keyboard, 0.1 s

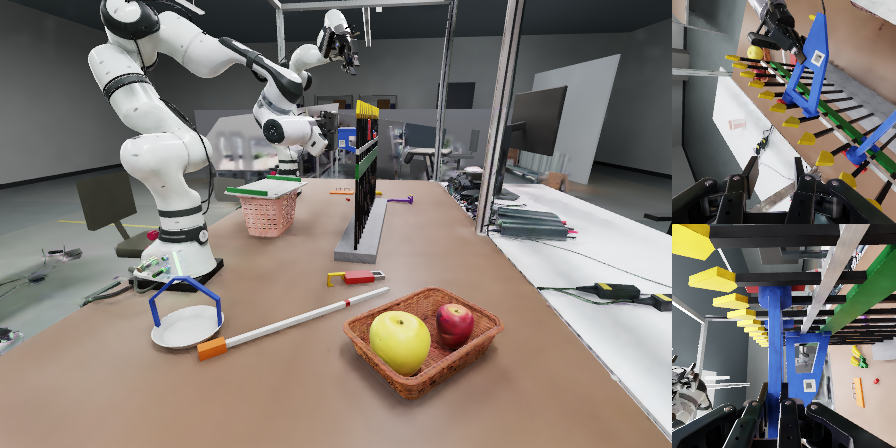R -5 37 1222, 49 0 87, 1 100 -1, 13. L 77 -199 1427, 28 71 -65, -28 71 65, 39. Camera 454, 0 32 95, 100 0 0

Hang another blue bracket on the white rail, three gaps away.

R> x13
